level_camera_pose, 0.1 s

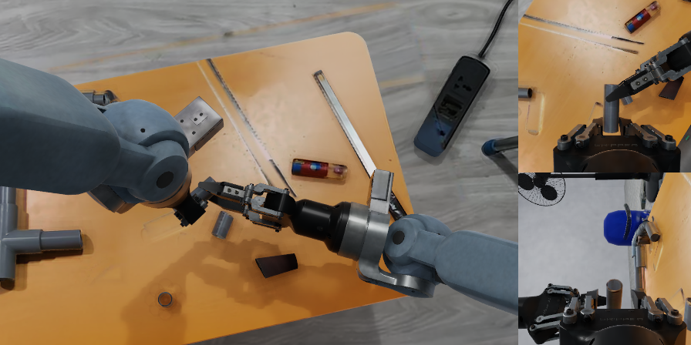R -69 973 261, -96 0 27, 0 100 -1, 47. L -97 968 237, 6 100 6, 69 0 -72, 23. Camera 1084, 0 96 28, 100 0 0
R483743315404500527500600499047 L476742309506600506569500428023

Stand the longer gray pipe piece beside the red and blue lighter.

R483743316404501527501600500003 L476742309506600506569500428000
